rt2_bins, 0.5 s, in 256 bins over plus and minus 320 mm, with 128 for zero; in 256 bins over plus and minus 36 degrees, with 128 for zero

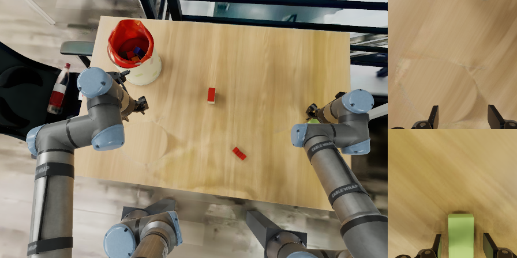R 535 -386 22, 0 0 -100, -71 -71 0, 53. L 441 325 221, -1 0 -100, 51 -86 0, 61. Camera 266 29 1027, 18 9 -98, 13 -99 -7

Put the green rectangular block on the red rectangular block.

0 128 128 128 128 127 128 222 128 128 128 128 128 128 80
